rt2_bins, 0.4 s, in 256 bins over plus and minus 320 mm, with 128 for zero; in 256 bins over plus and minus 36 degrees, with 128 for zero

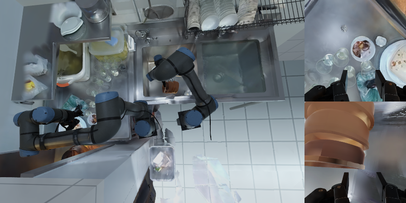R 396 -47 181, -63 -5 -78, -78 -5 63, 42. L 153 572 721, 1 2 -100, -57 82 1, 43. Camera -7 1 1660, 17 7 -98, -19 -98 -10

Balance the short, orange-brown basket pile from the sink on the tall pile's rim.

0 122 128 121 128 130 126 131 128 128 128 128 128 128 131
